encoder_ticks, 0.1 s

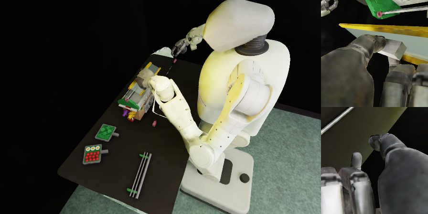R joints 75 -75 -15 63 -39 15 11, 448 -482 100, 22 78 -59, -66 57 50, 24, tips -31 -80 198, -27 -108 198, -15 -76 100, 4 -80 92, 22 -87 79. L joints 22 -25 69 120 -127 32 -19, 462 28 269, 26 -65 -71, 95 5 31, 12, tips -30 94 190, -30 113 190, -12 79 98, 5 80 91, 24 86 80. Camera 148 690 863, 22 -61 -76, -94 -34 0
2901,1198,1877,2766,1601,2223,2173,24,-31,-80,198,-27,-108,198,-15,-76,100,4,-80,92,22,-87,79,2304,1768,2828,3412,608,2410,1830,12,-30,94,190,-30,113,190,-12,79,98,5,80,91,24,86,80

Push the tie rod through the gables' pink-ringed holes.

2916,1218,1854,2738,1460,2156,2214,26,-31,-81,198,-27,-108,198,-15,-76,100,4,-80,92,22,-87,79,2304,1768,2828,3412,608,2410,1830,0,-30,93,190,-30,113,190,-12,79,98,5,80,91,24,86,80
